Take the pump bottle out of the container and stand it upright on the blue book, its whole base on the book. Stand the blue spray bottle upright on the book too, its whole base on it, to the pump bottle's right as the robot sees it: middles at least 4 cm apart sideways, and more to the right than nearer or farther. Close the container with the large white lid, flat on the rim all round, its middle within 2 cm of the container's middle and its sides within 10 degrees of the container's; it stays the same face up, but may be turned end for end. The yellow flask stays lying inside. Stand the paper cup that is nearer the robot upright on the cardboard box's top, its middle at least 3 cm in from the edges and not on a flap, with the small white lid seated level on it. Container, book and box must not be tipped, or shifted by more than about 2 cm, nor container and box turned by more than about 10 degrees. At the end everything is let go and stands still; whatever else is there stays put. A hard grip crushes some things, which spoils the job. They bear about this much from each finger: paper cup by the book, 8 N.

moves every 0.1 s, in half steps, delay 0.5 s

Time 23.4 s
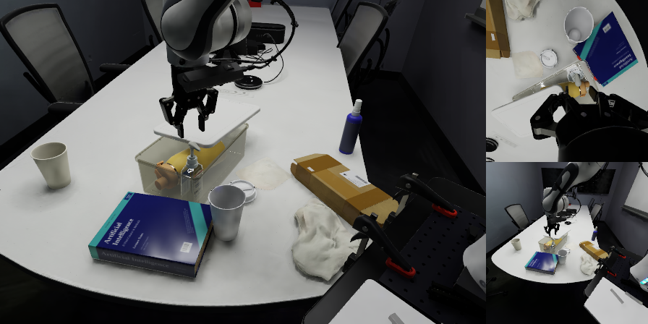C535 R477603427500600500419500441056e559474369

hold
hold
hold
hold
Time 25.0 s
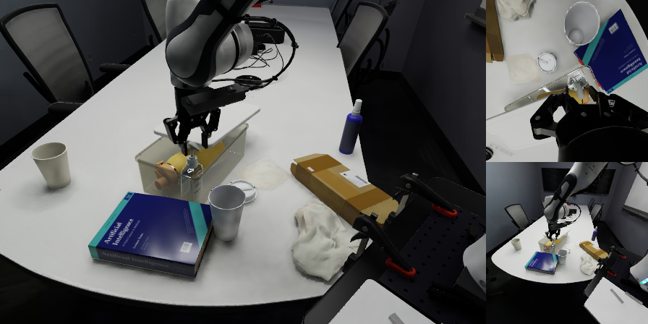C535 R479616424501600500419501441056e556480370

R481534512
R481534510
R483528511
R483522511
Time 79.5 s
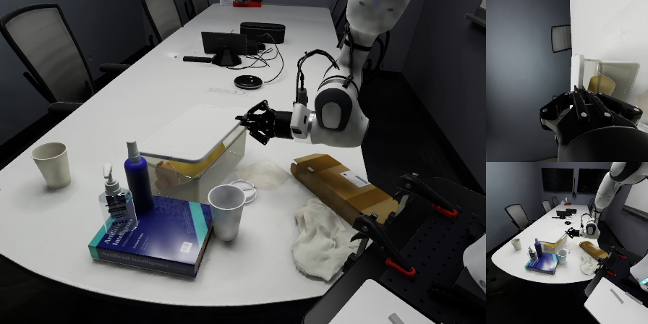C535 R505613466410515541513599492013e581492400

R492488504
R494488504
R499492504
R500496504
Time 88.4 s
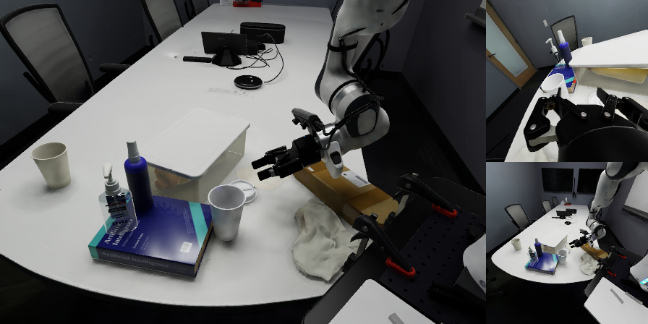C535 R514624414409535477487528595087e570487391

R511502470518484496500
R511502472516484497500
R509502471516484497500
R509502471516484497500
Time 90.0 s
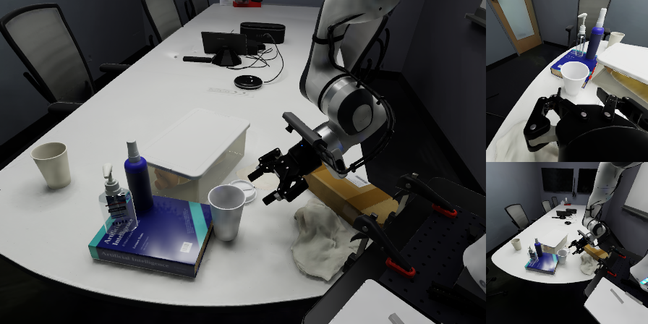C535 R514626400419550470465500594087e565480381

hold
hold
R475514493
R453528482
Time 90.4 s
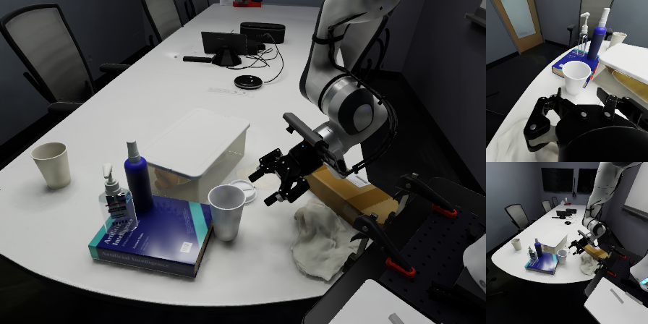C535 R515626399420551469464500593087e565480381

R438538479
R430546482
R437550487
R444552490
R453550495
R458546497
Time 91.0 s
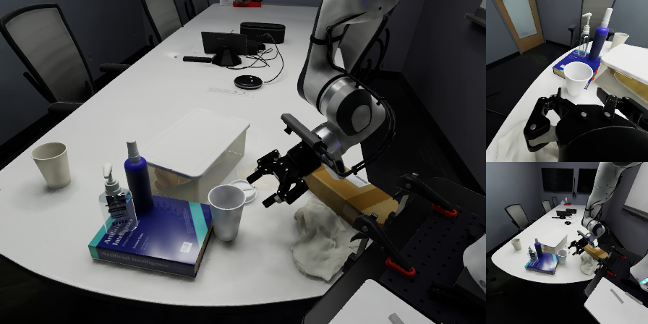C535 R512626397420550468462500593087e564480381

R464542499
R468538501
R468536501
R468534499
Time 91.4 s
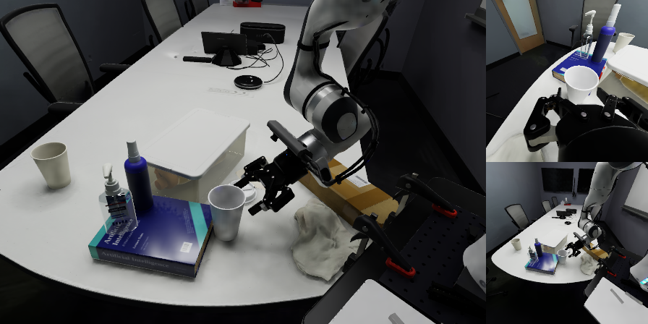C535 R505630394420550467462500593087e561483380

R468534499
R473532498
R478530500
R482528502
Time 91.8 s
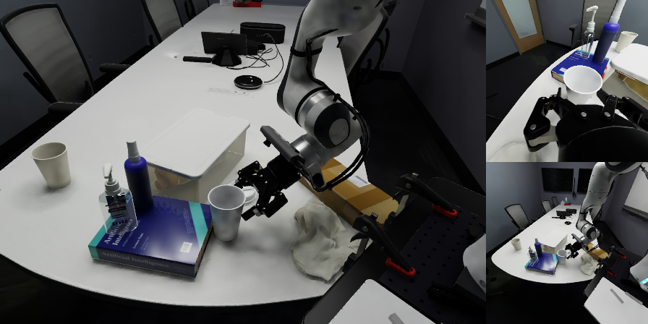C535 R502632393420550467462500593087e560485380

R483526504
R485526505
R487522501
R492518499
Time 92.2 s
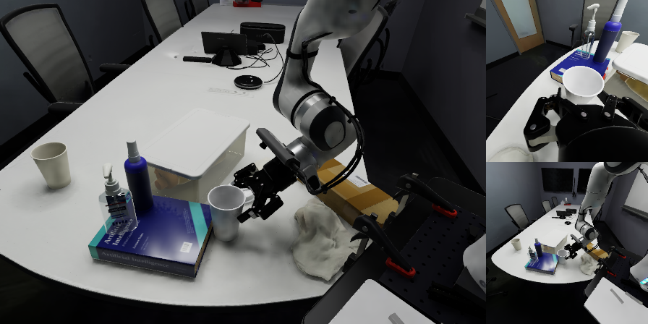C535 R500633392420550467462500592087e559486380

R496510500
hold
R500496504
R503494503
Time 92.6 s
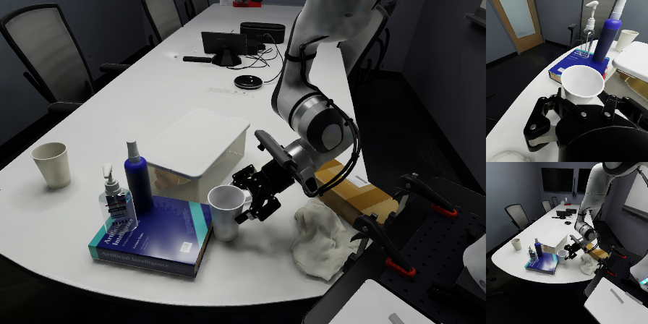C535 R498635393420550468463500593087e557488380

R503494503
R504494501
R504494501
R504494501
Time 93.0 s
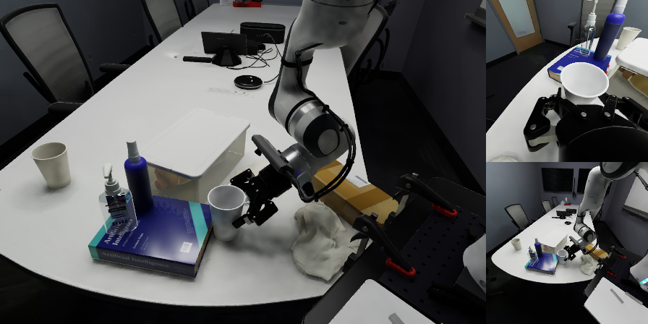C535 R497637393420551468463500593087e556490380

R504494501
R502494501
R503494499
R501494498
R501494498
R501494498
R501494496
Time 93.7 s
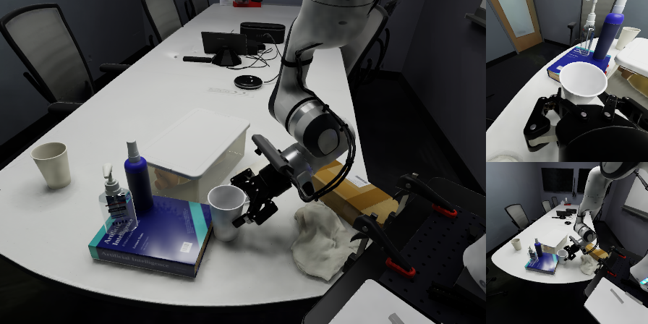C535 R498637393420551469464500593087e556490380

R501496496
hold
hold
hold
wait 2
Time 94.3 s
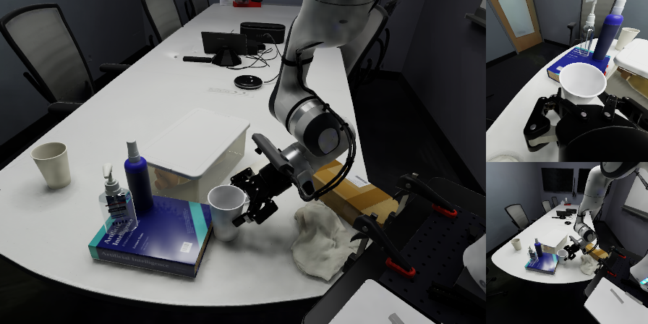C535 R498637393420551469464500593087e556489380

R500500500500500500494
R500500500500500500494
hold
hold
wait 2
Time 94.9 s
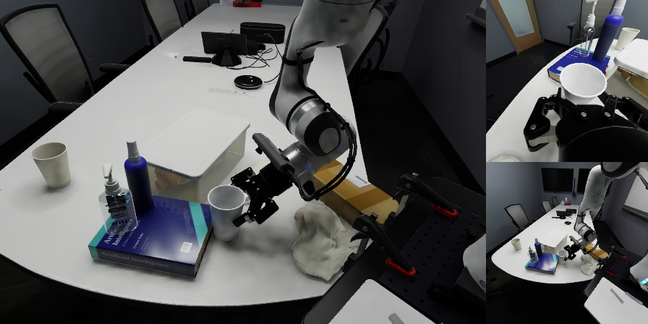C535 R498637393420551469464500593085e557489380

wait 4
R500482500
R500462500
R501420503
R504384506
R525368529498502499500
R547364552498504499500
R546402543
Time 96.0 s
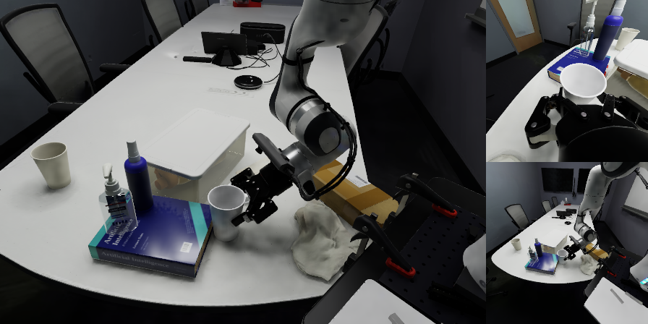C535 R498635393419550469464500593081e558487379

R536444524
R521478501
R509500488
R503506486498496495500
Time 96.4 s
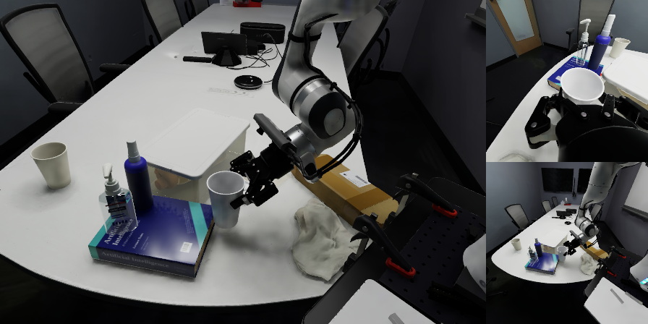C535 R498620397418549470465499594081e563477376

R502506490499496497500
R498504493
R499504497
hold
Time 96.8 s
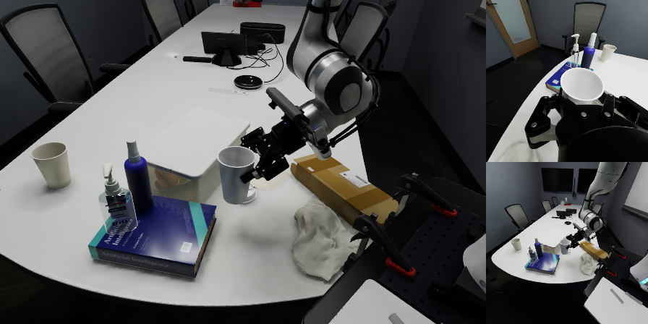C535 R502612401417549473468499595081e568470375

R499504502
R500504504
R500504504
R500502504
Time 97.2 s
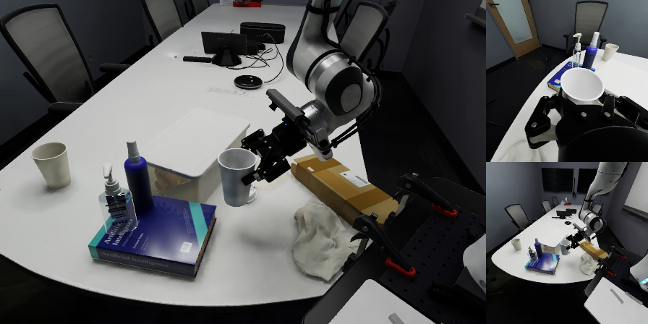C535 R502612400418549471467500594081e568470374

R499502504
R499502504
hold
hold
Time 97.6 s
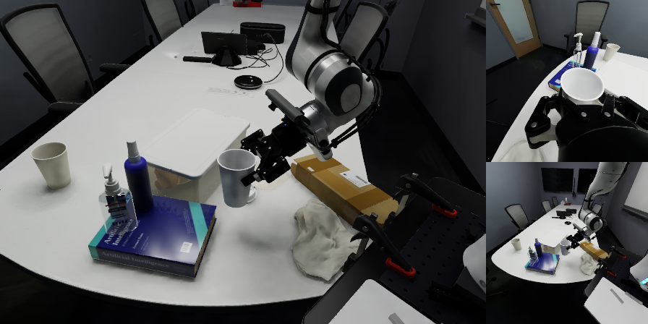C535 R503612400418549471467500594081e568470374

hold
hold
hold
hold
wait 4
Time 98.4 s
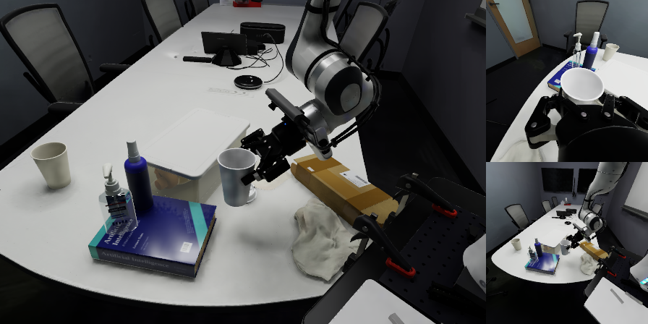C535 R502612400418549471467500594081e568470374

hold
R528498511
R555496523498502499500
R575492533497504501500
R588488538497508503500
R592482534495508507500
R591478532495508509500
R589474529496508511500
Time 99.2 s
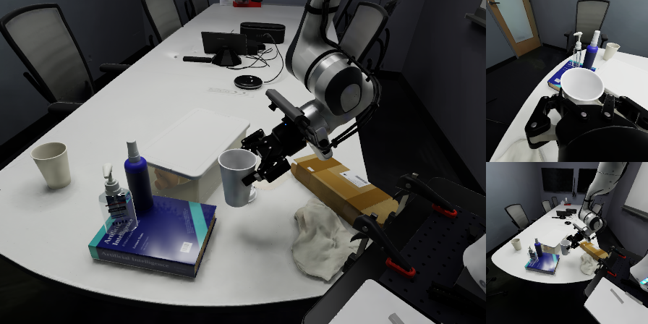C535 R505613401419551471466500594081e569470375

R588474529496510511500
R584474527498510512500
R584474525498508512500
R584474525500506513500
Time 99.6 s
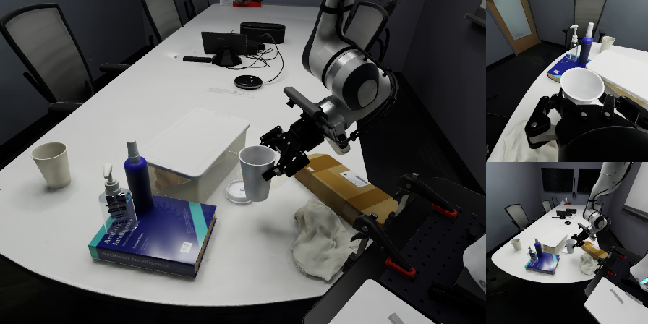C535 R518614409419552473469502595081e572470378

R584474527500506511500
R584476527500508511500
R583478529500508511500
R581480528501506513500
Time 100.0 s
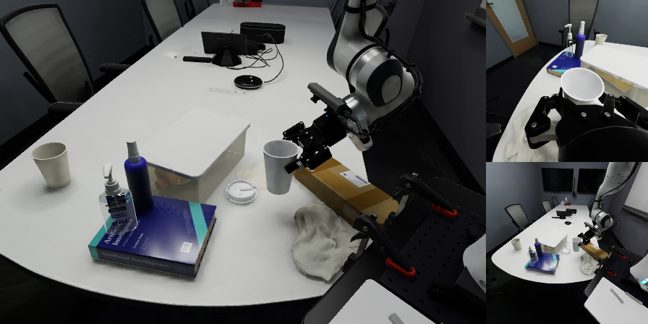C535 R532613415418551475474504596081e577470382

R583480529501506513500
R584482534501506513500
R581484535502506511500
R580484537502504511500
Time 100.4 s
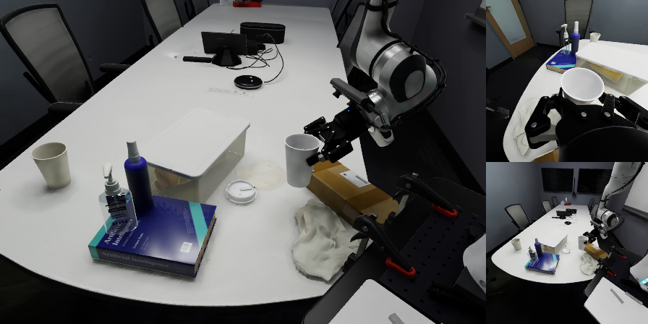C535 R545611420417551478477505597081e582470385

R580486537502504511500
R580486538502504511500e551518534
R567506532500504511500e545532540
R551522523500504511500
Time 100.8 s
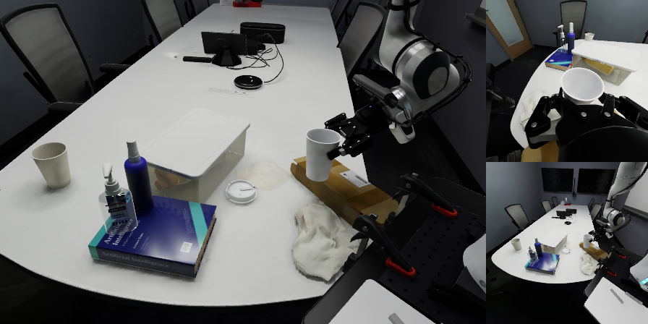C535 R559609425415549481481506598081e588470389

R532532516500502511500
R518534509502500511500
R506528507502498511500
R498522506504498512500
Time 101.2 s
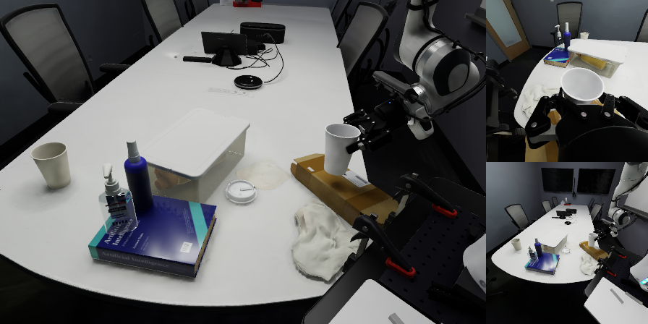C535 R571609431414549483484506599081e593473393

R493516506504498512500
R492514505506500513500
R492512505506502513500
R492510505506502513500
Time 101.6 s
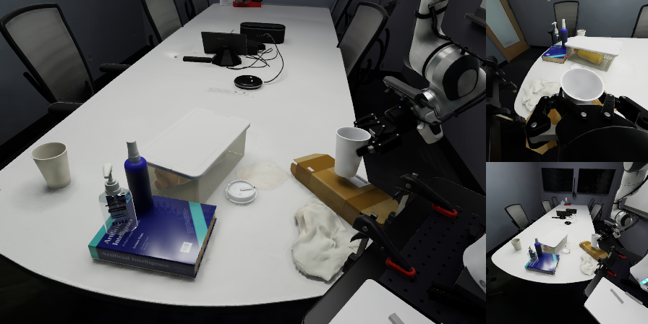C535 R577614433414549484486508599081e595477397

R491510507506504513500
R490506509506504513500
R490502509506504513500
R489496511508504514500
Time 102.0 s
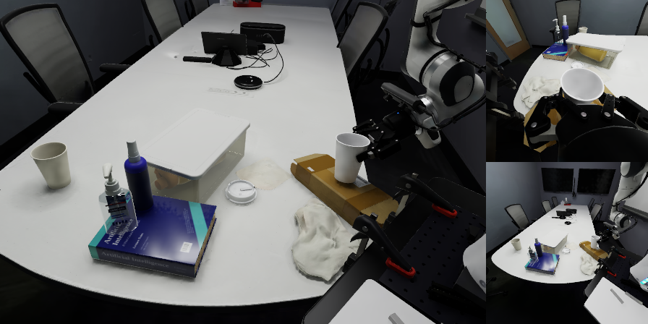C535 R578618433415549482484508598081e595481399

R489492511508506514500
R488490510508506514500
R488490510508506514500
R493492508505504510500
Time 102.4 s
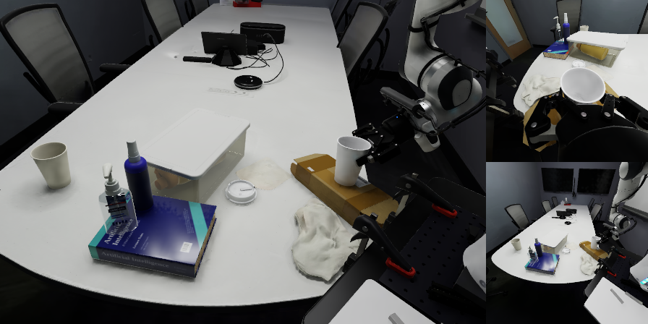C535 R578620432415549481483509598081e595483400

R496496505504504506500
R499498504
R497500501
R496500499
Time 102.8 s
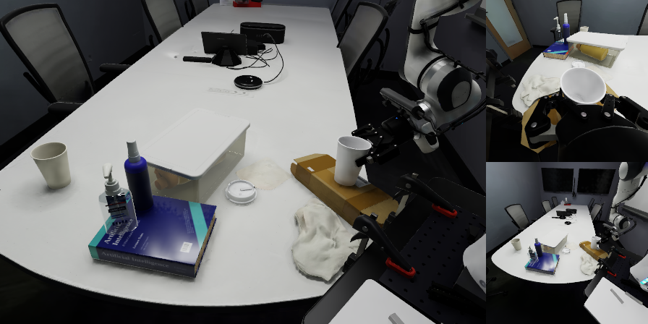C535 R577620433413547482484507598081e595484401

R496500499
hold
hold
hold
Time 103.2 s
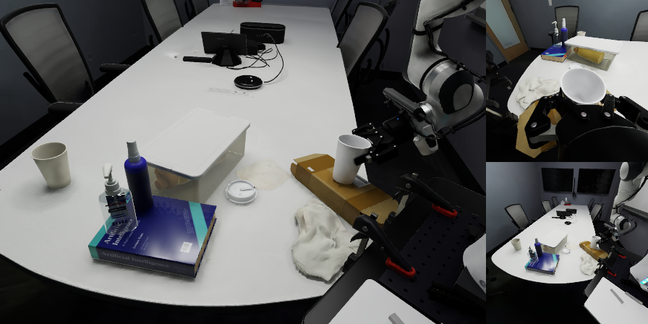C535 R577619434412545485485504599081e597484402

R501500498498500499506
R501500498498500499506
hold
hold
hold
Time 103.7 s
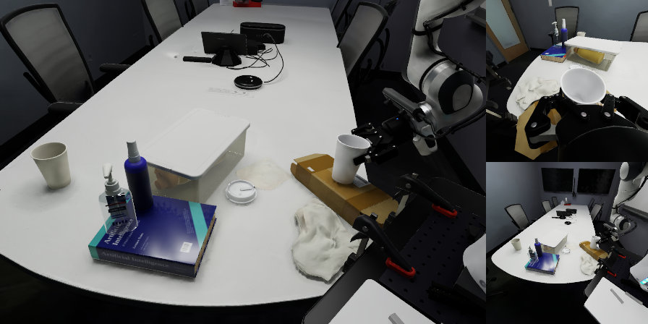C535 R577619434412544485485504599081e597484402

hold
hold
hold
hold
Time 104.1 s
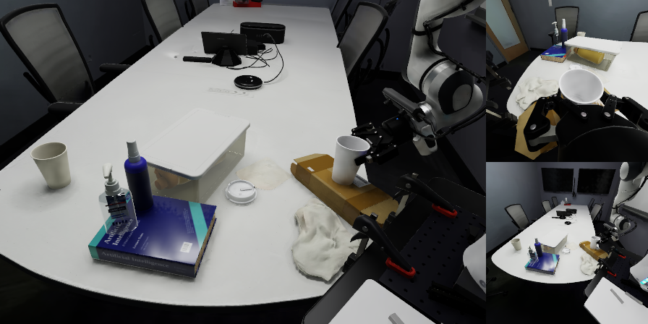C535 R576619434412544485485504599087e597484402

hold
R526486504
R553472507
R577458512
R565460509
R537454503509486499500
R508448495516474497500
R476444485523462496500
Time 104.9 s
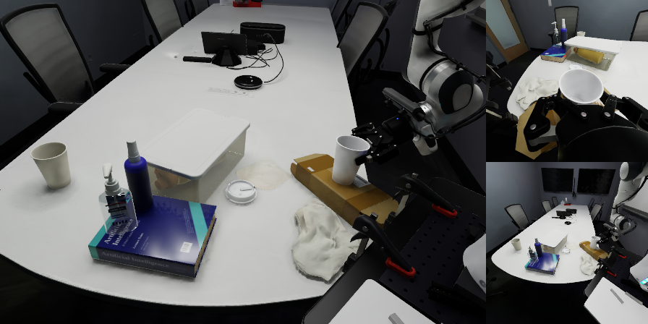C535 R578619434412545485486505599087e597484402

R455444477528454493500
R442448472533452491500
R436452465537450488500
R436456461537452488500
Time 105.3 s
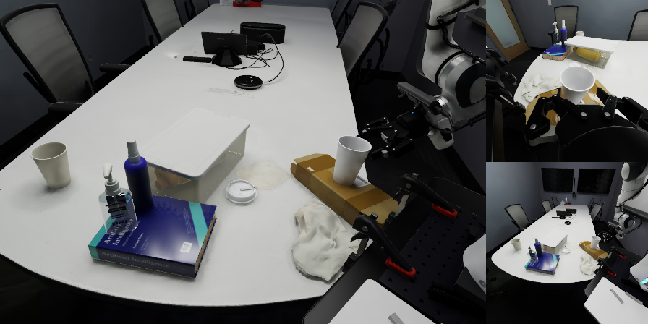C535 R586614435413546484483503599087e598482400

R436456459537452488500
R441460463536452490500
R446464467538452491500
R451474471538452491500
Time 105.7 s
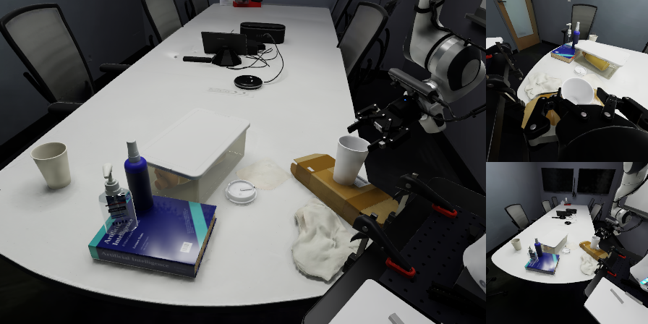C535 R578608433419551471462492592087e594475395

R453482476538452491500
R452492480537452493500
R451500484537452493500
R447508487537452493500
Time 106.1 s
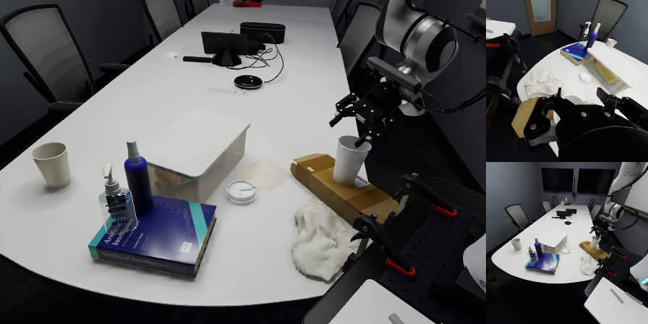C535 R566603429430560461441482579087e588468386

R442512489535450492500
R440512490535450492500
R438512496537450493500e483486470
R442510502537450493500
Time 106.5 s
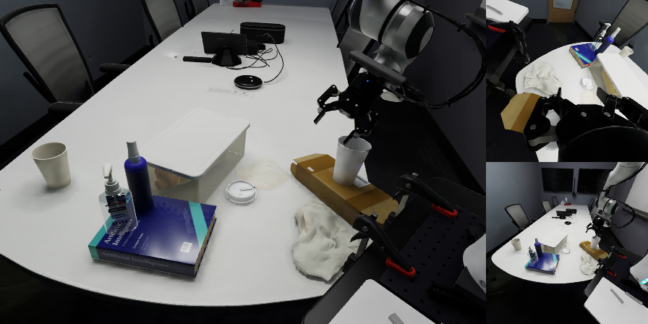C535 R557602426441569457425474560087e584463379

R448508506537450493500
R456510509537450493500
R459512512536450494500
R458518514536448494500
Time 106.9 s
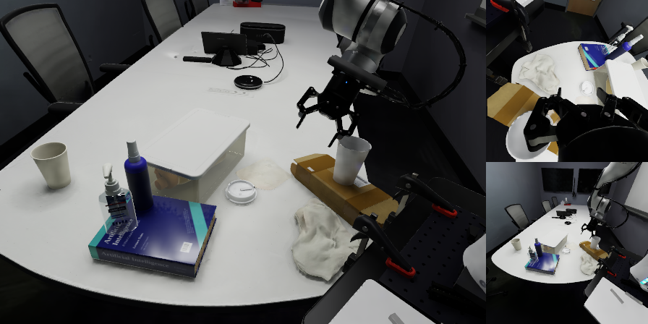C535 R547605424455578456412470538087e579462375

R457524518534448494500
R452534520535448492500
R448544525535448492500
R443558528535446492500
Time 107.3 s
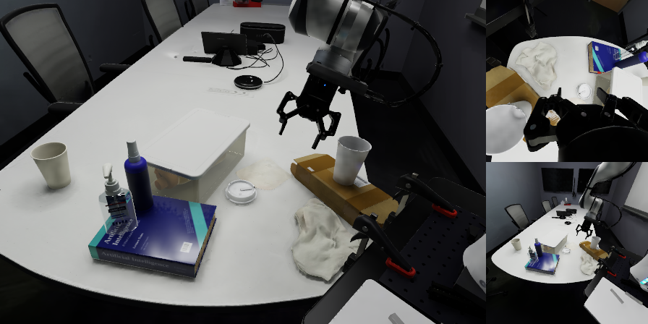C535 R538607423468586460405471512087e575462370

R439566531535446492500
R435574536535448492500
R435574537533450491500
R446562535526460493500
